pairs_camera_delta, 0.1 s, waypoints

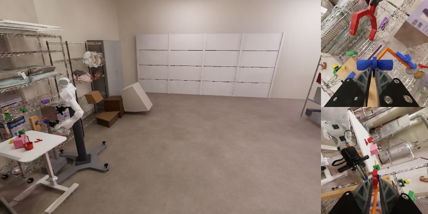R -1494 98 2358, -22 49 -84, -40 -84 -38, 13. L -1552 208 2306, -89 -35 28, 10 47 88, 9. Camera 1026, 0 -94 -35

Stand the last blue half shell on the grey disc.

R: position x=+1 y=+0 z=+0 rotation rx=+0.0 ry=-0.1 rz=+0.1 grip=-13 | L: position x=-11 y=+35 z=+33 rotation rx=-10.0 ry=+2.6 rz=+2.6 grip=-9
